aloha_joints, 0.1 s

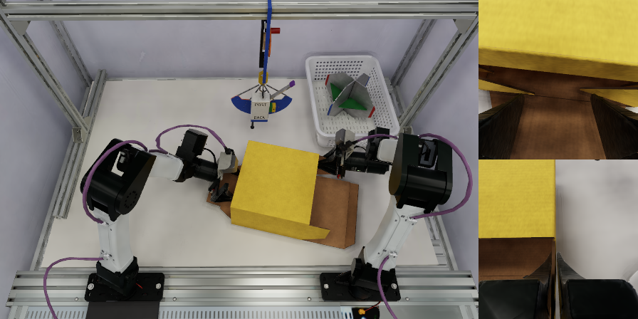R joints -13 114 57 -29 -80 -85, 348 -222 69, 24 96 -17, 97 -24 -2, 2. L joints -27 113 53 10 61 46, 290 12 34, -11 -92 -39, -99 11 2, 83. Camera -167 1 954, 51 1 -86, 0 -100 -1
[-0.469, 1.968, 0.917, 0.166, 1.058, 0.804, 0.99, -0.233, 1.982, 1.003, -0.513, -1.391, -1.476, 0.03]

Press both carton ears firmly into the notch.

[-0.487, 1.997, 0.958, 0.166, 1.129, 0.828, 1.00, -0.227, 1.986, 1.000, -0.504, -1.376, -1.472, 0.00]
